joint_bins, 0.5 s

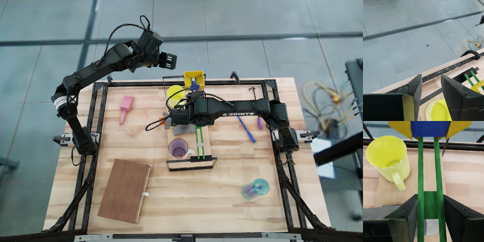R joints -1 122 113 -79 39 82, 126 -47 194, 64 3 -77, 6 -100 1, 26. L joints 33 103 104 -48 -17 -27, 309 92 298, 61 -38 -69, -41 -90 13, 23. Camera -304 5 1036, 40 1 -92, -1 -100 -2

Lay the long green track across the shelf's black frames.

128 126 118 138 129 126 122 128 128 128 128 128 128 76
